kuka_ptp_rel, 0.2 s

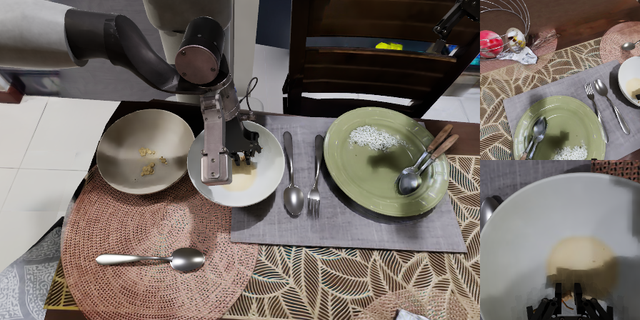R joints 58 10 -90 -97 138 -3 -73, 315 113 32, 19 25 -95, -4 -96 -26, 15. L joints 78 50 -94 -126 -46 60 -57, 261 434 271, 52 -23 -82, -39 -92 1, 71. Camera 585 92 552, -46 3 -89, 1 100 3

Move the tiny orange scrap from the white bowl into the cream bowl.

R: PTP_REL {A1 1.30, A2 0.46, A3 0.28, A4 -1.30, A5 0.38, A6 1.87, A7 -0.64}
R: GRIP(8.2)
